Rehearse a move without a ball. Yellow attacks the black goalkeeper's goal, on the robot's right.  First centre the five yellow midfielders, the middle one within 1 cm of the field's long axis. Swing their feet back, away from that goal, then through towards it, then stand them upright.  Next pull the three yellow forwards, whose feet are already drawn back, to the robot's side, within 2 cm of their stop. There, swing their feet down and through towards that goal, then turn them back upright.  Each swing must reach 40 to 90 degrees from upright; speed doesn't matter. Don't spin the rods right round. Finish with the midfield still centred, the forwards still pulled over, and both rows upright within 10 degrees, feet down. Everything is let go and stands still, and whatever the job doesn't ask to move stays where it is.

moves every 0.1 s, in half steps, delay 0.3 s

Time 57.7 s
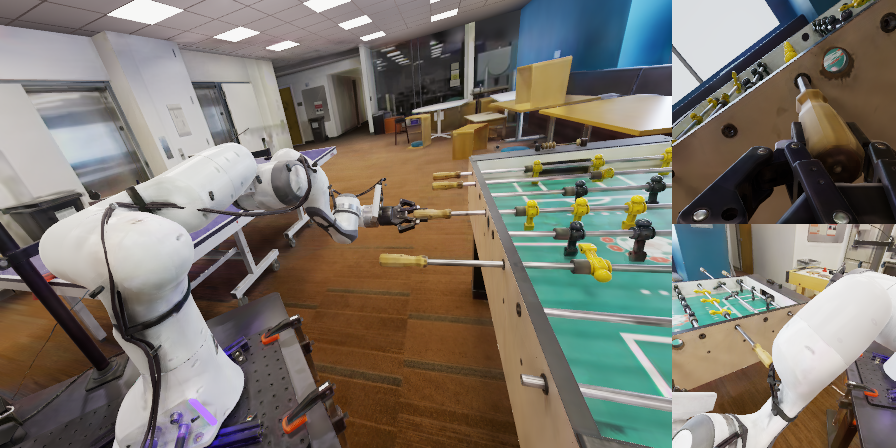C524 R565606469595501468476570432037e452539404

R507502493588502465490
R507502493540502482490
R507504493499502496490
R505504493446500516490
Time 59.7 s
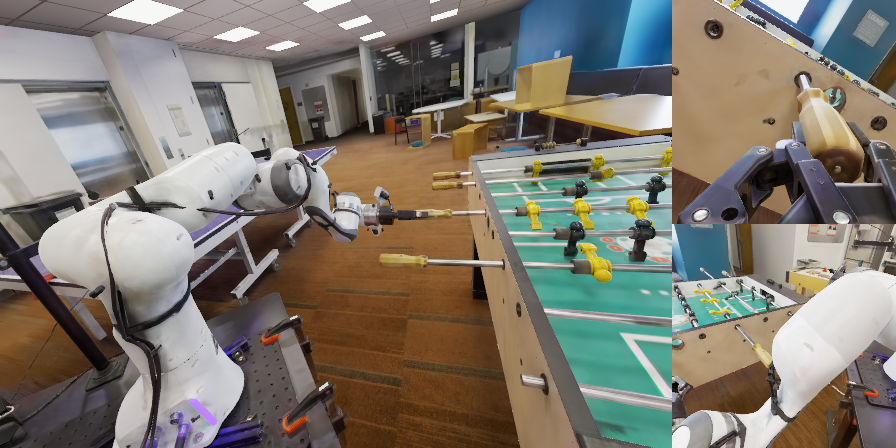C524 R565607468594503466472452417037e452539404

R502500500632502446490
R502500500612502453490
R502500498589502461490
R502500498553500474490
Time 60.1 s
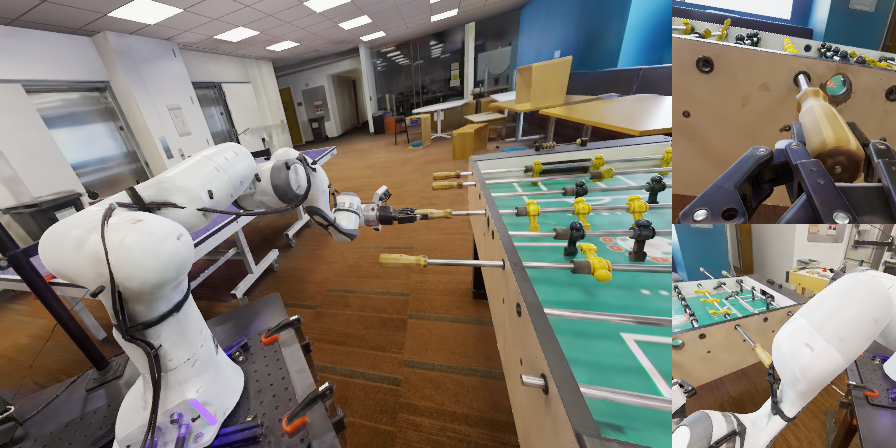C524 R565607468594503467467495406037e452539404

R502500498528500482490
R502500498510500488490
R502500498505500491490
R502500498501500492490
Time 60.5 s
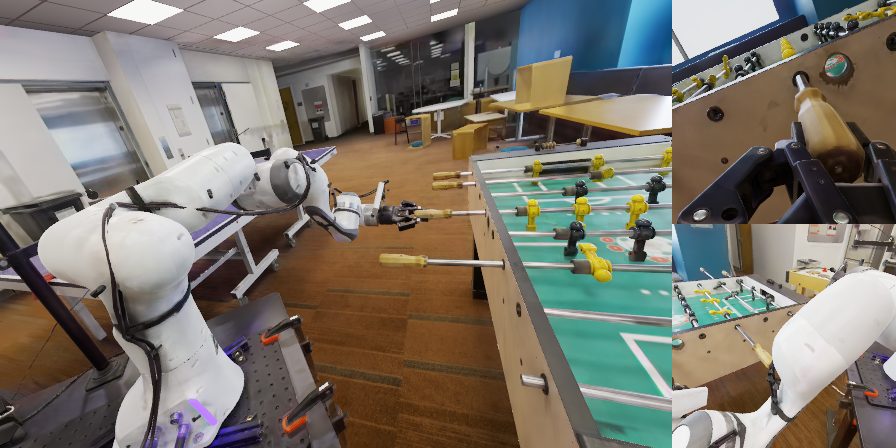C524 R565607468594503467468541414037e452539404

R502500498499500492490
R502500498497500494490
R502500498497500494490
hold
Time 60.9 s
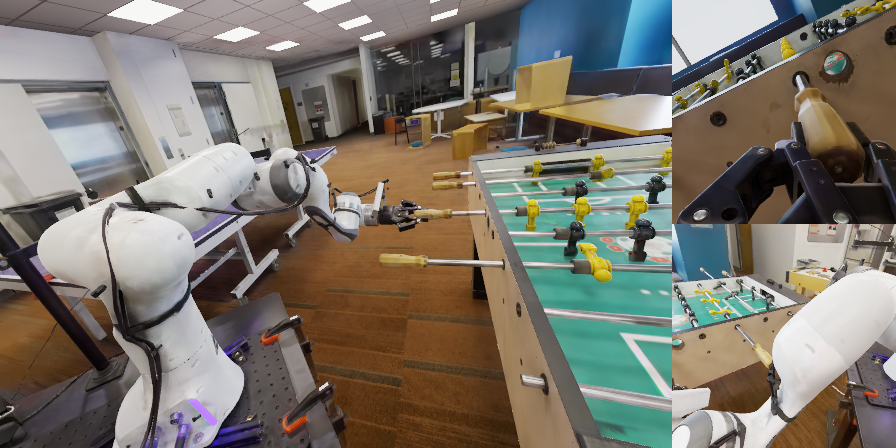C524 R565607468594503467469545416037e451539404

hold
R502500498497500494535
R502500498497500494535
R502500498497500494535
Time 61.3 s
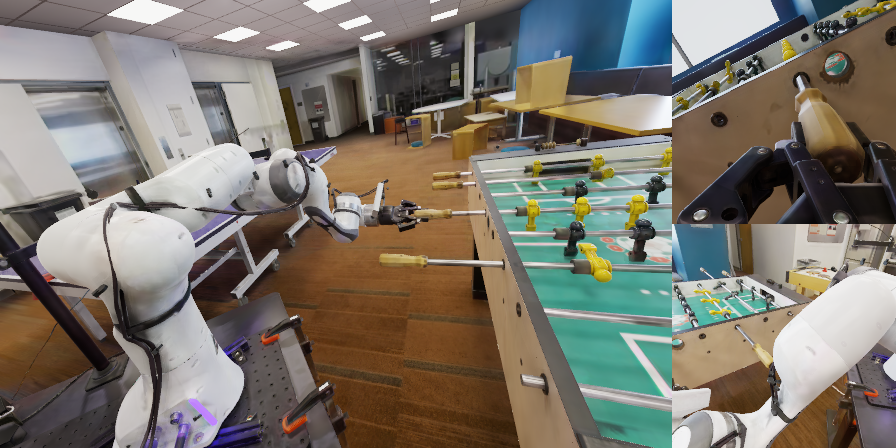C524 R565607468594503467470545416037e451539404

R500500500497500496528
R499496504499500496519
R497494507499500496510
R499492506
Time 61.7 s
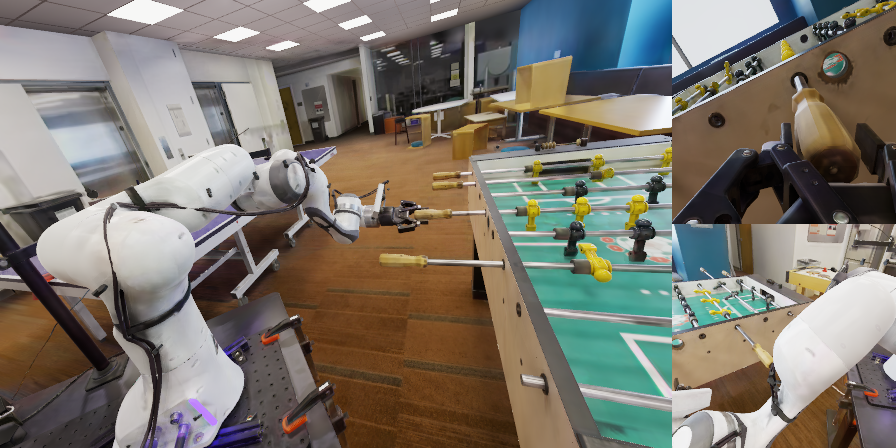C524 R566607467594502467470545416057e451539404

R501494504
hold
hold
hold
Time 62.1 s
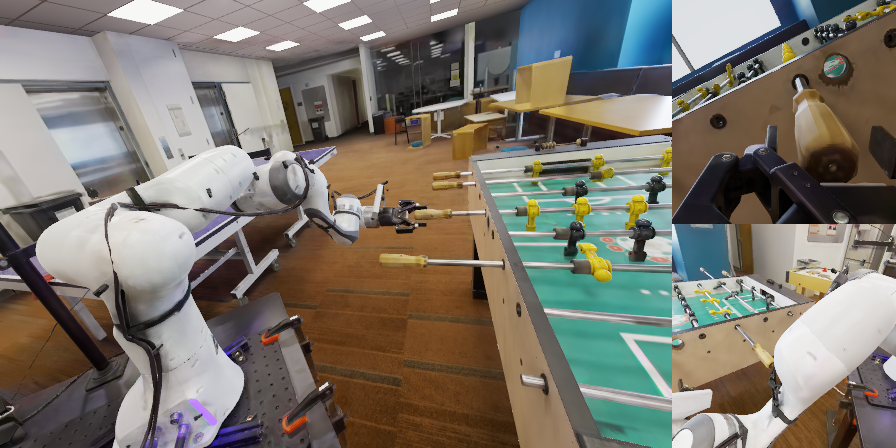C524 R565607468594500467470545416072e451540404

hold
hold
hold
R487500506504500499515
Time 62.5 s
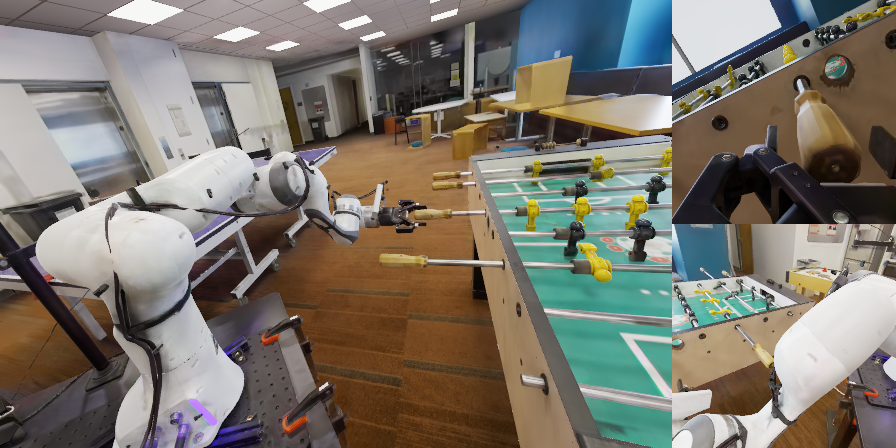C524 R565607468594500467471546416072e451541404

R473500510510500497516
R442500519523500493513
R415502527533500489500
R384502521543500488500
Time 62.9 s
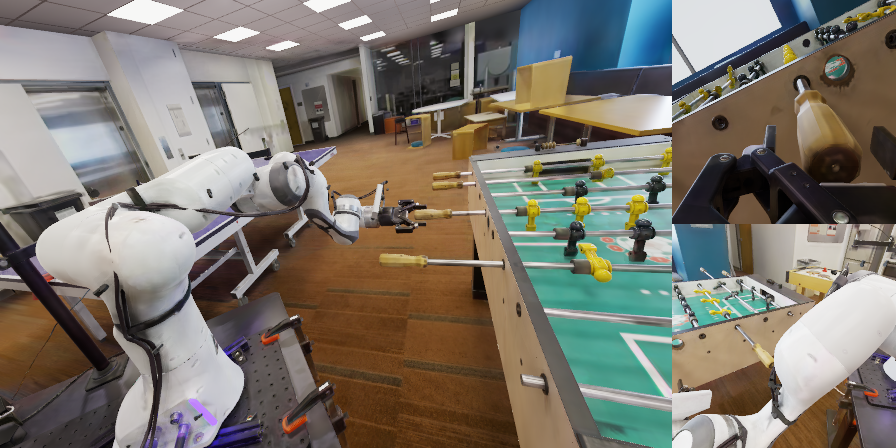C524 R565607468594500467471546416079e450541404

R364502510549502487500
R371496462553502486500
R387486418555502486500
R418480373555502486500
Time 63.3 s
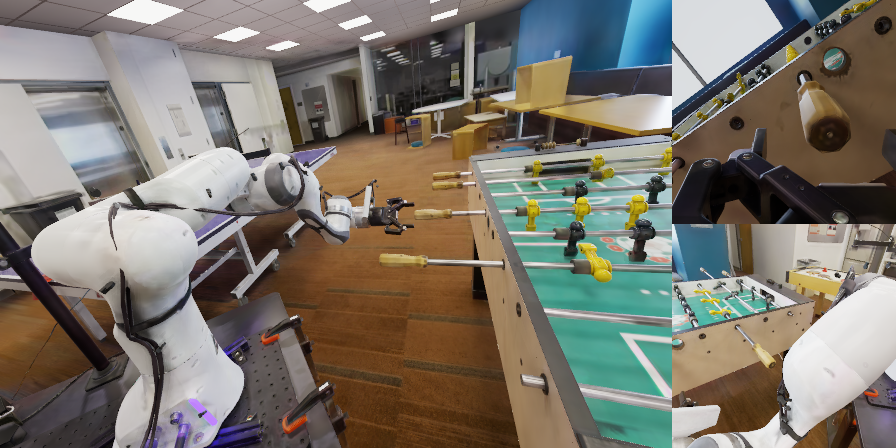C524 R554607473595498468475561424088e445540406

R442476343555500488500
R456474327555500488500
R459474322555498488500
R456478327555494488500
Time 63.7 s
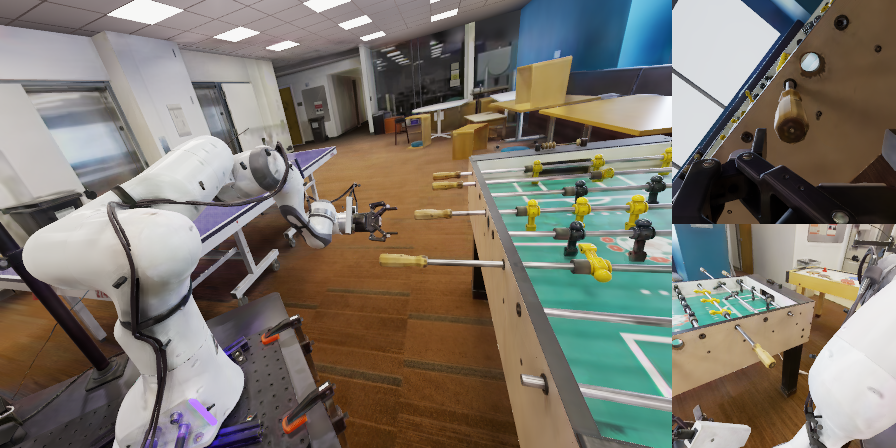C524 R540608467594497467483581444088e438529409

R453484333555492490500
R448490338557490490500
R444494342557490492500
R444496355553490492500
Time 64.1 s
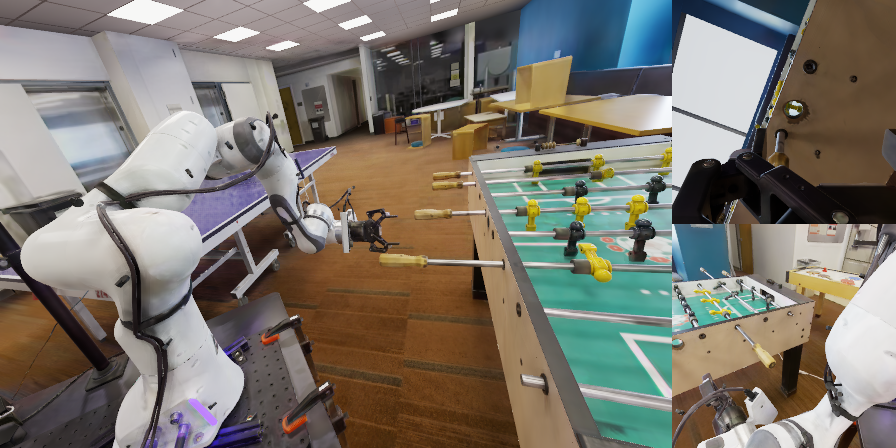C524 R537606444593495464493595469088e436513407

R444498365549492493500
R448498384536492499500
R453498400525494502500
R462498421515494506489
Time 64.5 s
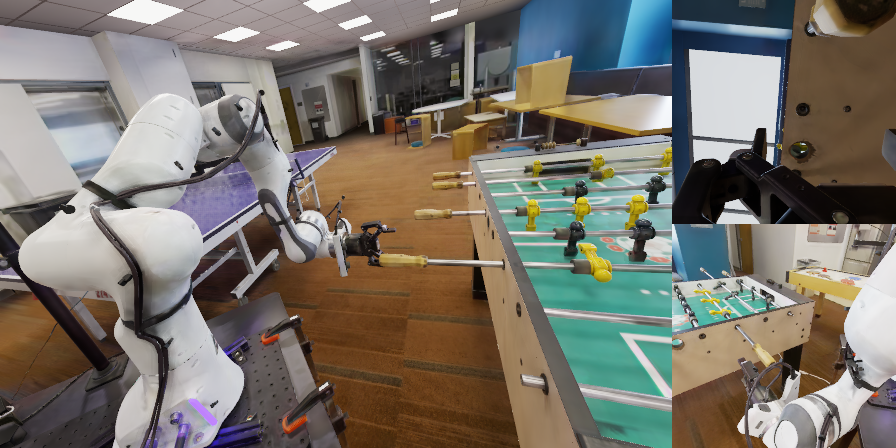C524 R531606423593495464503600495088e434503404

R469496438509494509489
R475496455507494509480
R481496466505494509489
R485496478505496509490
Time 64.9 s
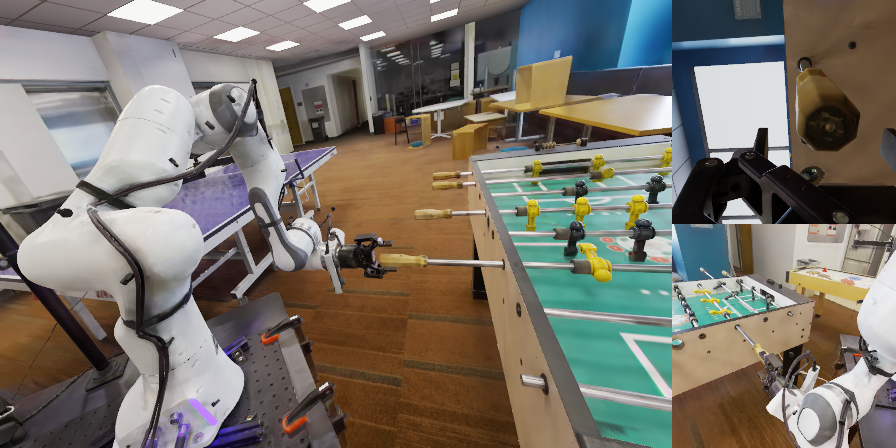C524 R526607409593495465508600506081e432498402

R488496486503496510500
R491496491503496510500
R491498493503496510500
R491498493503496510500
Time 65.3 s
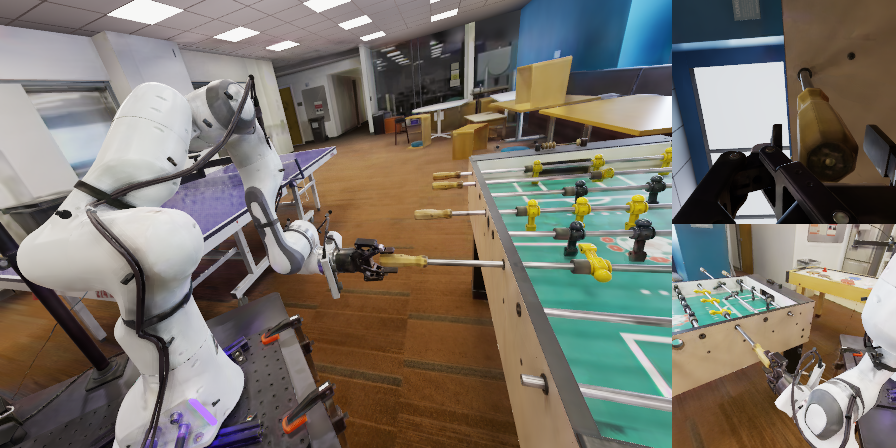C524 R524607405594495465508600506065e432496401

R491498491503496510500
R491496491503496508500
R493494493503498506500
R495496495
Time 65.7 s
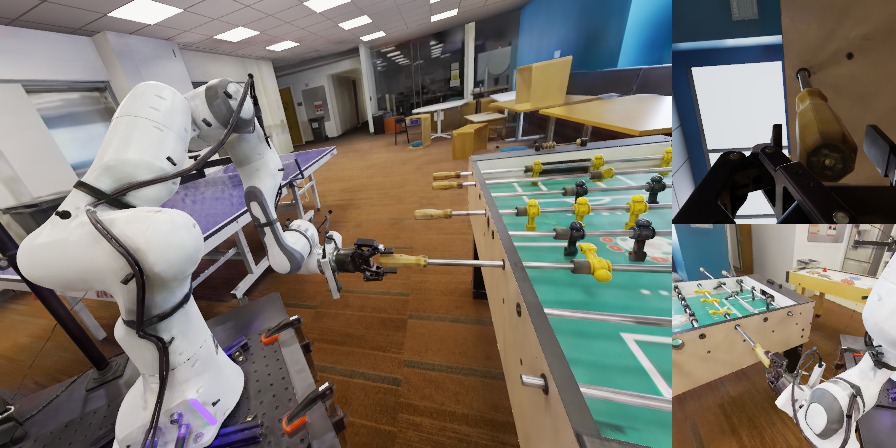C524 R524607405594497465506600507065e432496401

hold
hold
R502504502
R503504504
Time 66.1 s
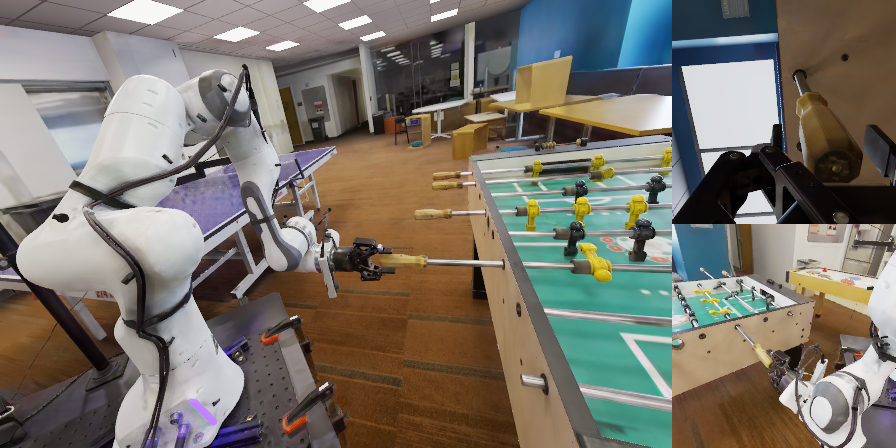C524 R523606403594500466503600508065e431492399

R503504504
R503504504500500498460
R503504504500500498460
R503504504500500498460
R503504504500500498460
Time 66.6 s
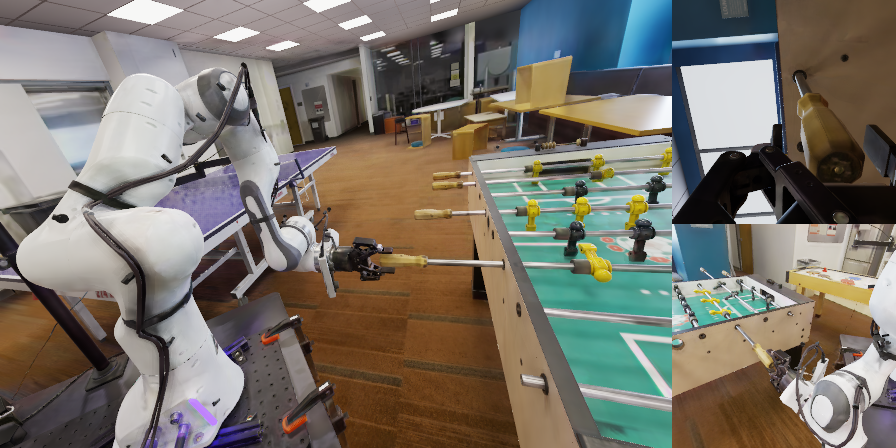C524 R523606403594501467502600509064e431492399

R503504504500500498460
R504498501500500498464
R504498501500500498464
R504498501500500498464
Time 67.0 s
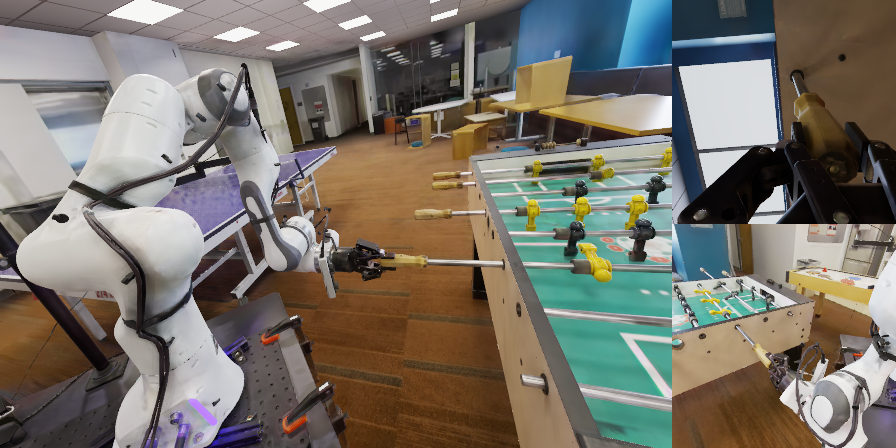C524 R523606403594501467502600509037e431492399

R504498501
R504498501
R503498504
R501498504
R472498514
R443498525
R416500535
R403500541
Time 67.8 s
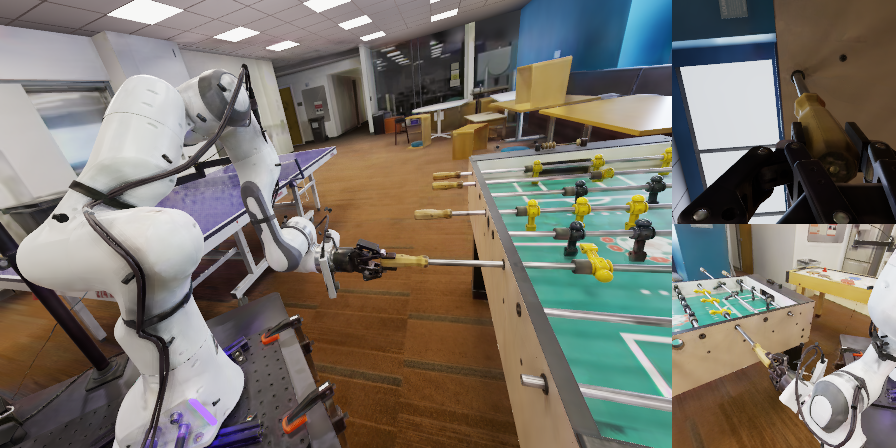C524 R523606403594501467503600509037e431492399

R403500541
R416500537
R434500530
R447502524
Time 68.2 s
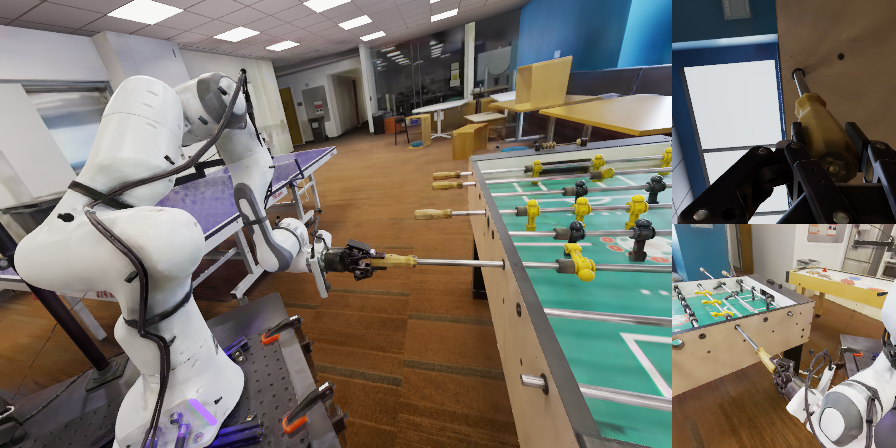C524 R515606406594499466504600509037e428492400

R457502523
R464502519
R466502517
R468502517
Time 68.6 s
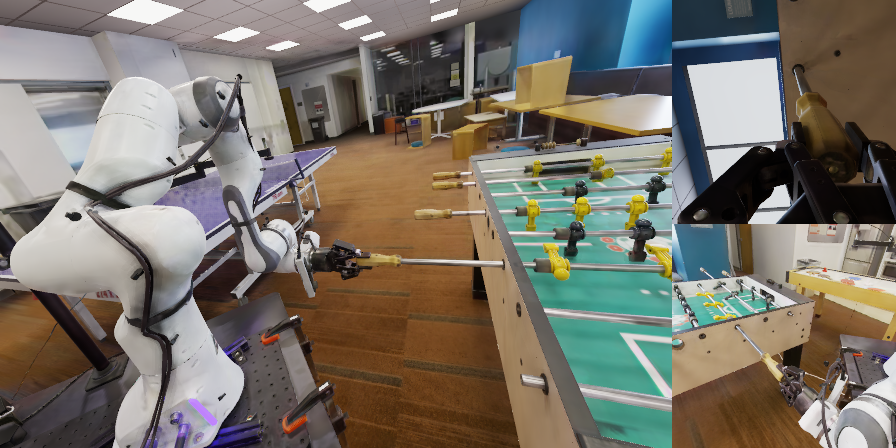C524 R506606409594499467505599509037e424493401

R466502519
R464502519
R464502519
R470502517483500509490
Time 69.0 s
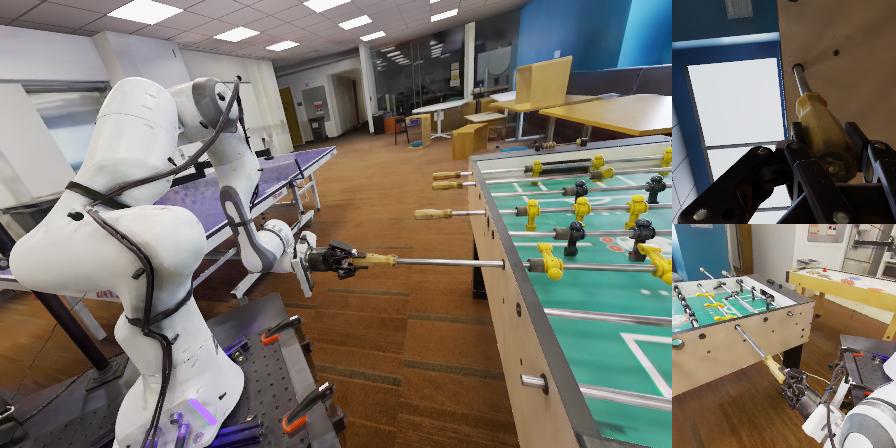C524 R504606410594499467505599509037e423493401

R476502516468500513490
R482502513429500527490
R484502513398502537490
R486502512376502547490
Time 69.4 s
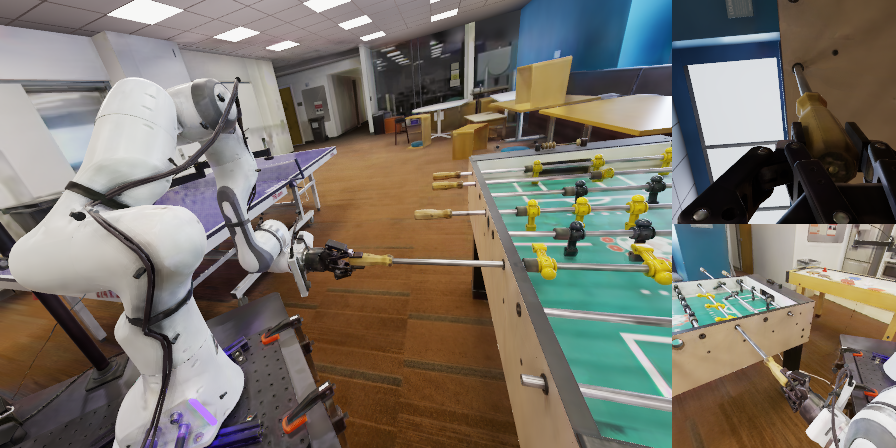C524 R501606411594499467504600507037e422493401

R486504512366502550490
R487504510362504553490
R489506510360504553490
R491506509361504555490
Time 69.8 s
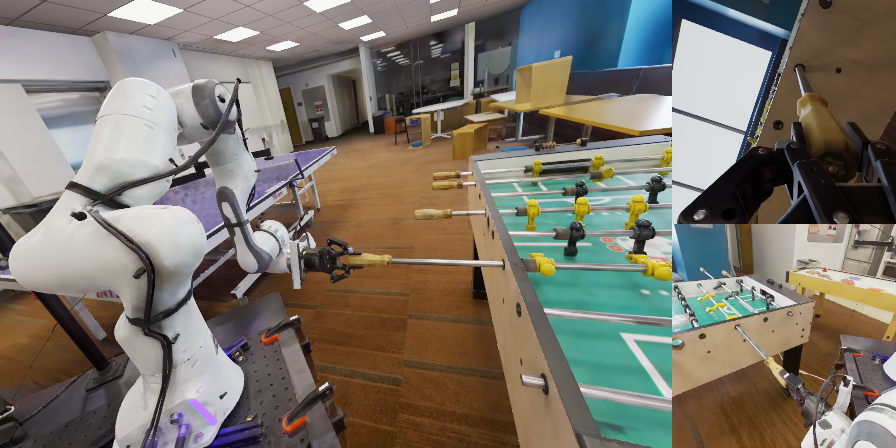C524 R500606411595498467489591460037e422493401

R491508507361504555490
R493508507361504557490
R493510505361504557490
R493510505361504557490
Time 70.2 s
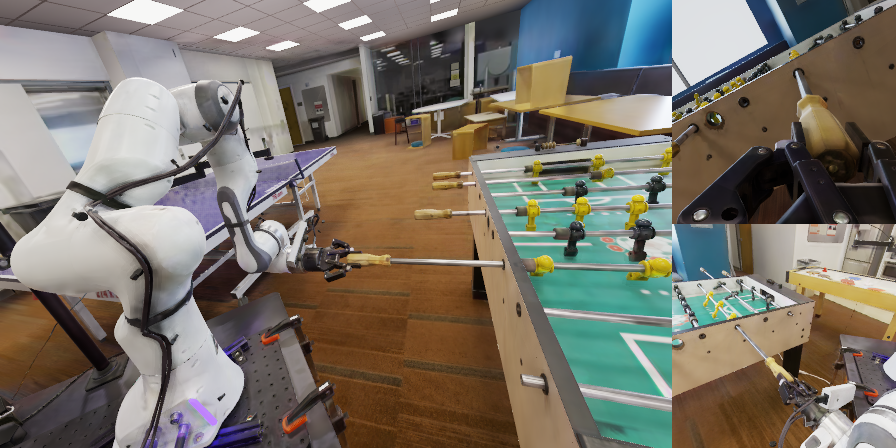C524 R500606412594497467470531410037e423493401

R492510503361506557490
R492510503361506557490
R492510501361506557490
R492510501386504547490
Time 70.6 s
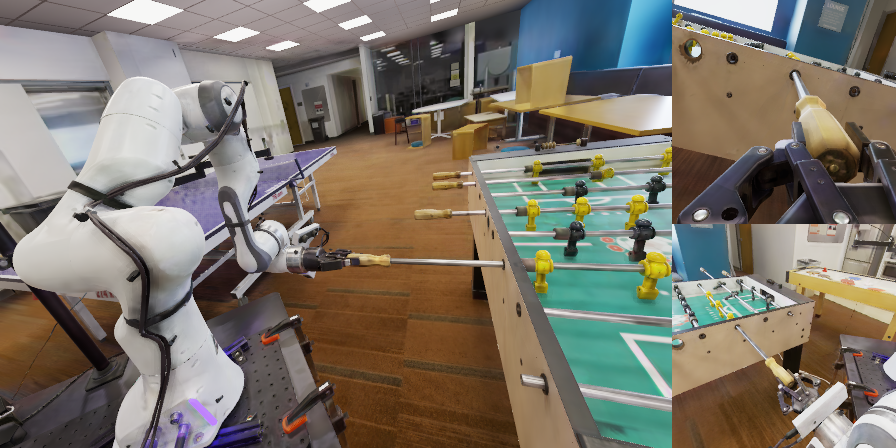C524 R500606412595497468469466411037e425493401

R492508499409504538490
R492508499459502520490
R490508499497502507490
R490508499551502488490
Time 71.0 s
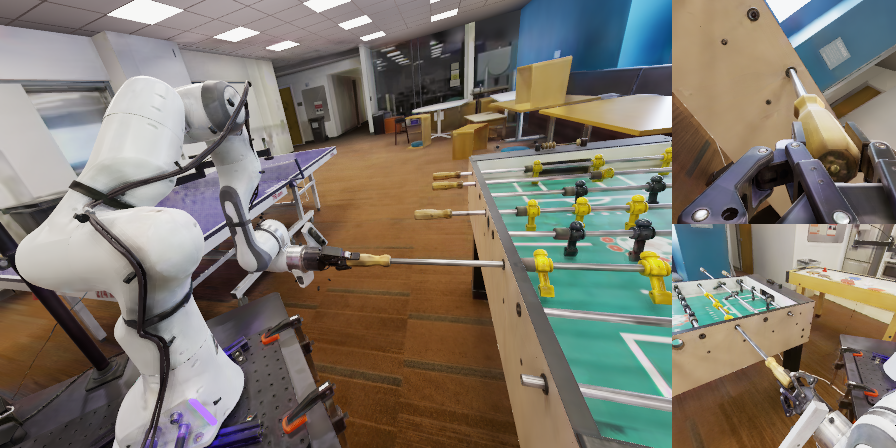C524 R500606412594498467481415451037e426493401

R492508499593500474490
R490508499622500464490
R492508499636500460490
R492508501616500467490
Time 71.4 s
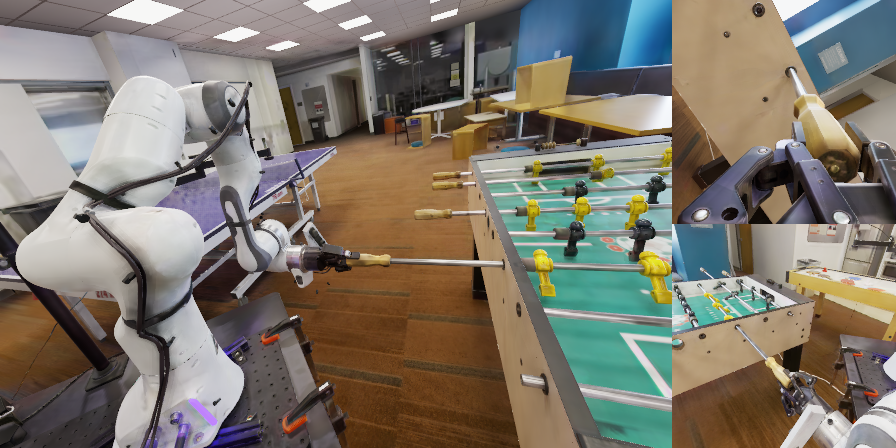C524 R500606412594497467480416450037e426493401

R492510501593500474490
R492510501557500488490
R492510503532500495490
R492510503516500502490
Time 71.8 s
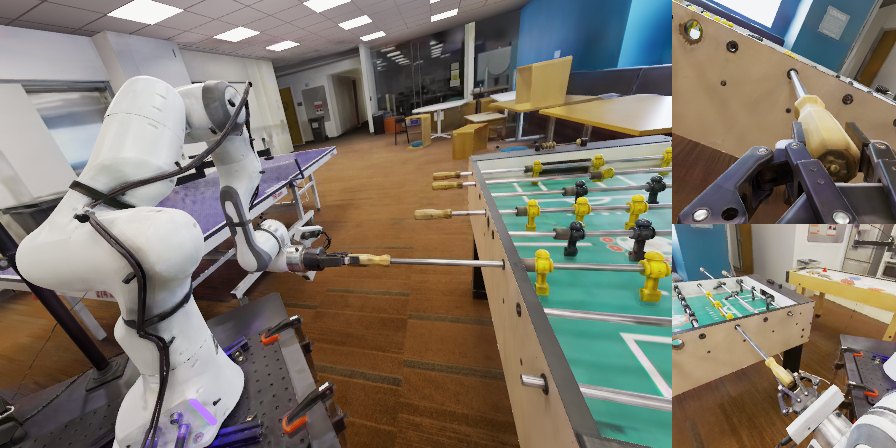C524 R500605412594497467468465412037e426493401

R492510503511500504490
R492510503507500505490
R492510503505500505490
R492510503505500505490
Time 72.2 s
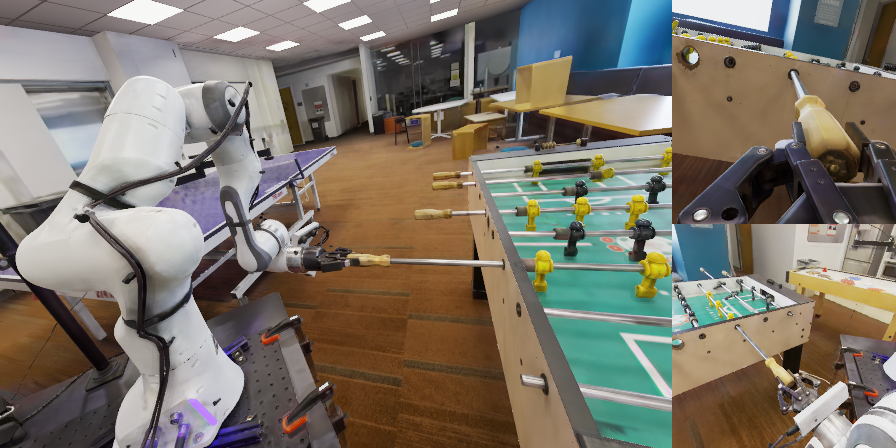C524 R500605412594497467467483407037e426493401

R492510503503500506490
R492510503503500508490
R492510503503500508490
R492510503503500508529
